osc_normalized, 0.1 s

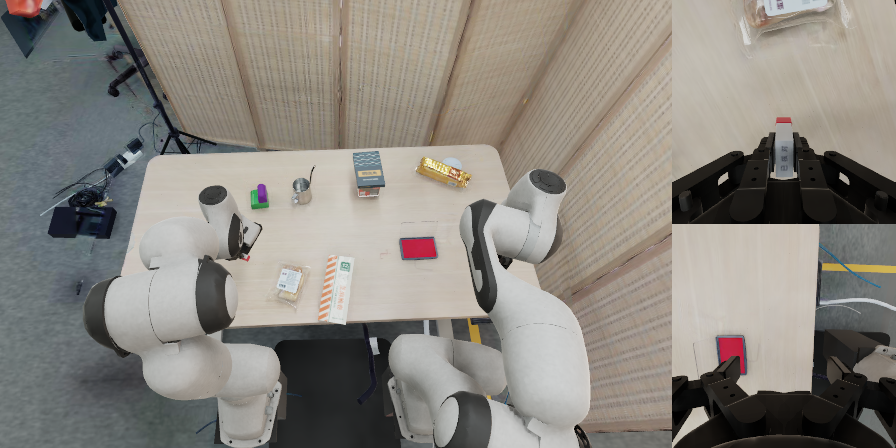R 283 -408 301, 0 2 -100, -100 -1 0, 85. L 391 288 109, 0 0 -100, -91 41 0, 15. Camera -142 1 1245, 48 -1 -88, -2 -100 0

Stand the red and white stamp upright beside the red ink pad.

[0.000, 0.000, 0.000, 0.000, 0.000, 0.000, -1.00, 0.003, -0.031, 0.070, 0.000, 0.000, 0.000, 0.99]
